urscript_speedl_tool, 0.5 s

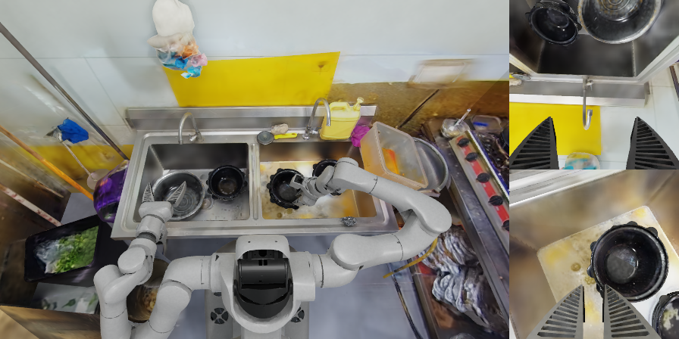R 198 1101 503, -22 95 21, 41 -10 91, 28. L -317 875 454, -1 37 93, -100 4 -2, 119. Camera 1339, 1 86 51, 100 -1 0

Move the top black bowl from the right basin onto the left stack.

speedl(in_tool([0.006, -0.016, 0.105, 0.17, -0.20, -0.38]), a=5) # right
rq_move(192) # right
speedl(in_tool([0.000, 0.000, 0.000, 0.00, 0.00, 0.00]), a=5) # left
rq_move(3) # left
